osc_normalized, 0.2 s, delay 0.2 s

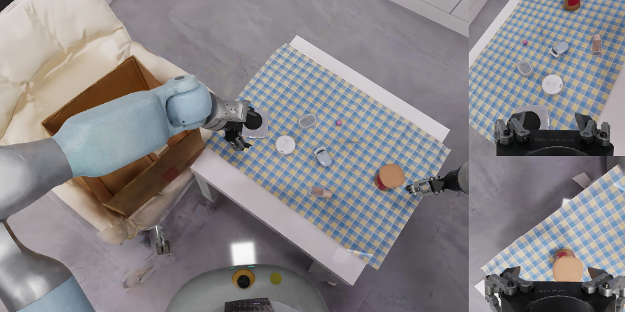R 324 -474 150, 17 2 -99, -18 98 -1, 103. L 506 -64 155, 9 -48 -87, -95 23 -22, 78. Camera 171 18 1075, 28 -3 -96, -10 -99 0

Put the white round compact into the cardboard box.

[0.000, 0.000, 0.000, 0.000, 0.000, 0.000, -1.00, -0.016, -0.119, -0.134, -0.011, 0.100, 0.078, -0.52]
